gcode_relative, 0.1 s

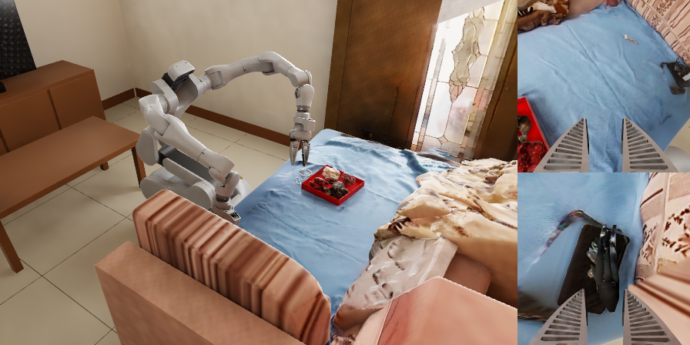R 506 -430 76, -11 -25 -96, -7 -96 26, 55. L 616 107 244, 23 -50 -84, -62 -74 27, 52. Camera 1319 -1300 1257, -46 69 -56, 83 55 0

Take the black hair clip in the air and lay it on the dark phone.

T1 G91 G1 X1.1 Y1.0 Z2.5 A0.1 B-0.1 C0.0 S58.9
T2 G91 G1 X0.0 Y0.0 Z0.0 A0.0 B0.0 C0.0 S54.1
